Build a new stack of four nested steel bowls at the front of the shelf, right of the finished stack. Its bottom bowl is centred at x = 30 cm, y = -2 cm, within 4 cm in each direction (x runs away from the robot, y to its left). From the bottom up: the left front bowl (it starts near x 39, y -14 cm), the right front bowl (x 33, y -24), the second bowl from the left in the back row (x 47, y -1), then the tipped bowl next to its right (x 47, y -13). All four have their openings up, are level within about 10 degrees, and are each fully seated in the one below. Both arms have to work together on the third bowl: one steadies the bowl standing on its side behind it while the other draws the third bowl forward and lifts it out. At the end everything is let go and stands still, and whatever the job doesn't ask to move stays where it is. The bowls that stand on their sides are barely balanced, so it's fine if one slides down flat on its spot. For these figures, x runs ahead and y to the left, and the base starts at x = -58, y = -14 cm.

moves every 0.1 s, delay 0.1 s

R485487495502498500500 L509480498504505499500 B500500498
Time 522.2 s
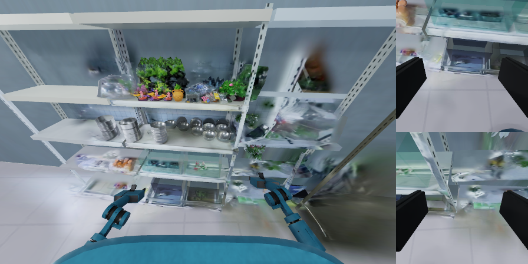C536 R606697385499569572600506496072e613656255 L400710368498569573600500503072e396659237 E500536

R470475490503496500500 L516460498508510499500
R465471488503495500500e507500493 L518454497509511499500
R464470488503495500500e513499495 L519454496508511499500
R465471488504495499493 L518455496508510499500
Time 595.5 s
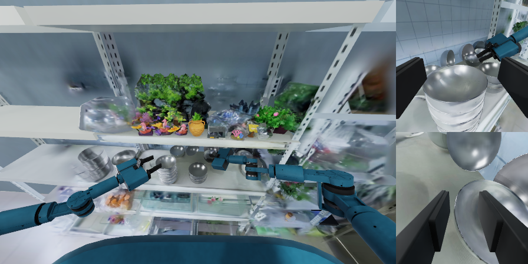C536 R518664401436553556553478582027e627605316 L447626359569514571571499430071e325612274 E500536

R495509505494505504500
R495509505498502502500e489510498
R495510504e489510497
R494510504
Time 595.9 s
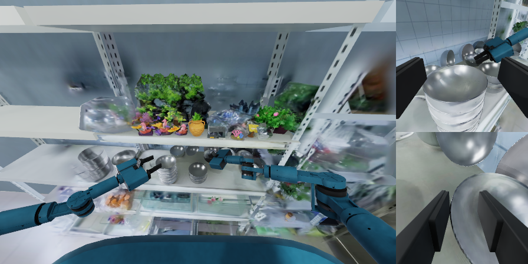C536 R516669404437554556560487579027e623609316 L447626359569514571571499430071e325612274 E500536

R496506502499500500473
R499501500500500500473
R500499500500500500485
R499500500500500500493
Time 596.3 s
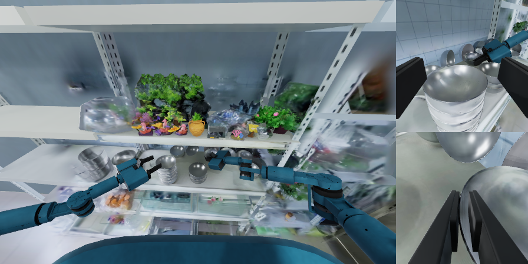C536 R515670404437555556560488579008e621610316 L447626359569514571571499430071e325612274 E500536

R499499500500500500493
R500500499500500500493
R500497496
R500494492
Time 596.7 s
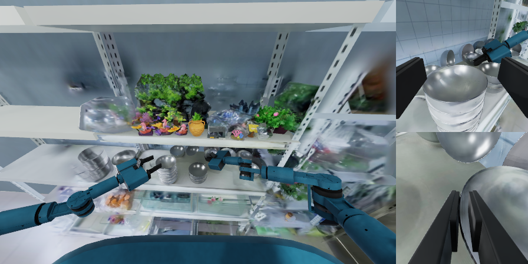C536 R515670404437554556560488579008e621610316 L447626359569514571571499430071e325612274 E500536

R500491492
R500488492
R500483493501500501493
R500479494502500502493e509506493
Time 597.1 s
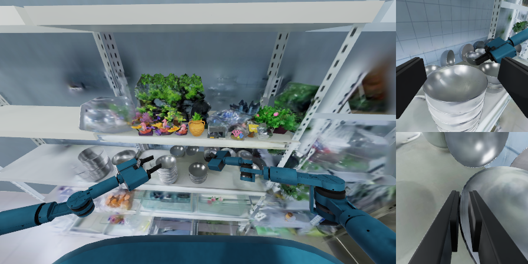C536 R514666400437554555559488580008e623610315 L447626359569514571571499430071e325612274 E500536

R501477494e509506493
R501477493501500502493
R500487496
R500496499
